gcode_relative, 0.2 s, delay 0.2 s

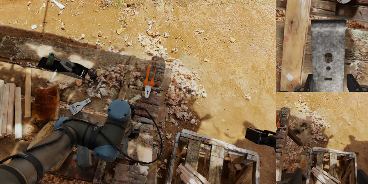R 368 -323 425, 48 2 -88, 1 -100 -2, 88. L 388 101 10, 0 0 -100, 14 -99 0, 56. Camera 112 -22 1073, 43 9 -90, 20 -98 0

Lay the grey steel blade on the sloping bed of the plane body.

T2 G91 G1 X1.7 Y-0.1 Z0.2
